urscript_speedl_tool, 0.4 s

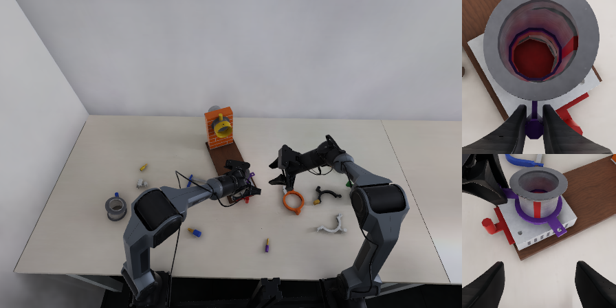R 149 816 476, -69 72 8, 11 -1 99, 60. L 23 859 432, 6 93 35, 99 0 -17, 13. Camera 929, 0 82 57, 100 0 0

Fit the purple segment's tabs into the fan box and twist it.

speedl(in_tool([0.000, 0.000, 0.000, 0.00, 0.00, 0.00]), a=5) # right
rq_move(98) # right
speedl(in_tool([0.001, 0.000, -0.004, 0.00, 0.00, 0.00]), a=5) # left
rq_move(255) # left
